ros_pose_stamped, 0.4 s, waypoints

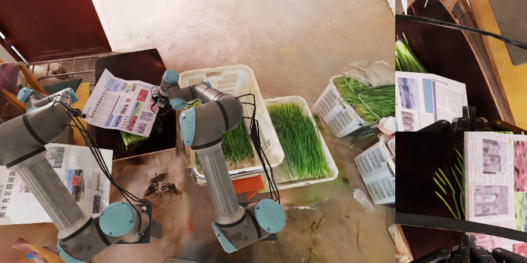R 673 201 127, 8 31 -95, 24 91 32, 2. L 607 651 126, 14 -50 -85, 22 86 -47, 2. Camera -97 8 1248, 47 -3 -88, -2 -100 2
right_pose: {position: {x: 0.6734, y: 0.2011, z: 0.1274}, orientation: {x: 0.129, y: 0.978, z: 0.162, w: 0.021}}
right_gripper: {position: 0.0025}
left_pose: {position: {x: 0.6067, y: 0.6513, z: 0.1258}, orientation: {x: 0.091, y: 0.958, z: -0.252, w: 0.098}}
left_gripper: {position: 0.0025}

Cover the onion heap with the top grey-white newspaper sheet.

right_pose: {position: {x: 0.6741, y: 0.2001, z: 0.1183}, orientation: {x: 0.129, y: 0.978, z: 0.161, w: 0.022}}
right_gripper: {position: 0.0000}
left_pose: {position: {x: 0.6080, y: 0.6505, z: 0.1163}, orientation: {x: 0.091, y: 0.958, z: -0.254, w: 0.098}}
left_gripper: {position: 0.0000}
